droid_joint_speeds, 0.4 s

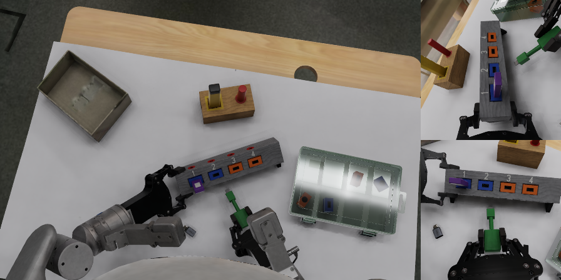R joints 48 41 -133 -116 54 -18 -59, 221 -30 50, 63 50 -60, 63 -78 0, 23. L joints 40 11 3 -106 41 -19 -28, 266 99 42, 65 -58 -50, -76 -42 -50, 44. Camera 134 17 944, 24 4 -97, 18 -98 0

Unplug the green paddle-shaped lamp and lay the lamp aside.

[-0.31, 0.03, 0.16, 0.32, -0.41, -0.21, 0.14, 1.00, 0.00, 0.00, 0.00, 0.00, 0.00, 0.00, 0.00, 1.00]
